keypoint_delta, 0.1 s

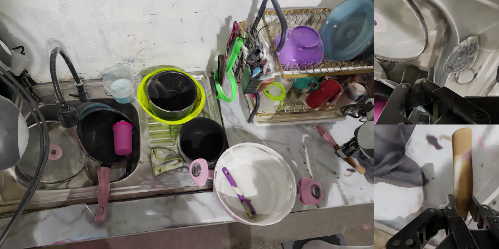R 568 730 283, 0 100 0, -82 0 -58, 25. L -507 765 499, 12 99 6, -49 1 87, 82. Camera 809, 5 89 45, 100 -6 0

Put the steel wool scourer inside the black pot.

R500488499478501490518501519 L500500500498500504502500496
